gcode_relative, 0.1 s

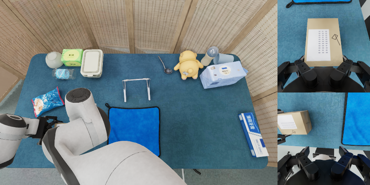R 261 239 133, -36 13 -92, 5 -99 -16, 85. L 286 427 32, 5 -49 -87, -99 -12 1, 85. Camera 247 0 849, 36 5 -93, 12 -99 0

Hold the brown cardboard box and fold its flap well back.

T1 G91 G1 X-0.3 Y5.9 Z-2.4
T2 G91 G1 X-0.1 Y-0.2 Z-0.3 A-3.9 B-0.5 C0.0 S85.0
